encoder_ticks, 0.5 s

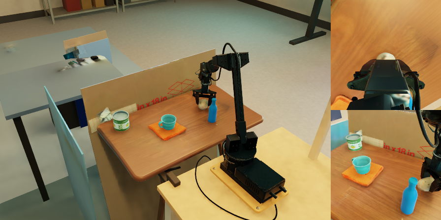R joints -22 29 3 1 59 21, 346 -135 30, -1 1 -100, -70 -72 0, 38. Camera -459 573 735, 69 -44 -58, -54 -84 0
1800,2382,2080,2061,2717,2291,38

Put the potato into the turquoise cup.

2055,2178,2242,2052,2742,2532,24
